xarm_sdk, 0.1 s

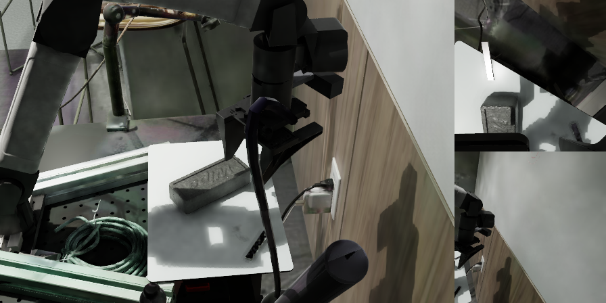R 351 12 122, -1 0 -100, 55 -83 -1, 73. Camera 272 -628 674, 6 77 -63, 100 -8 0
arm.set_servo_cartesian([351.4, 11.7, 121.7, -179.6, 0.6, 33.5])
arm.set_gripper_position(841)

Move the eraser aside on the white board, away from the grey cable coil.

arm.set_servo_cartesian([312.0, 27.5, 119.7, -179.3, 0.8, 33.2])
arm.set_gripper_position(850)
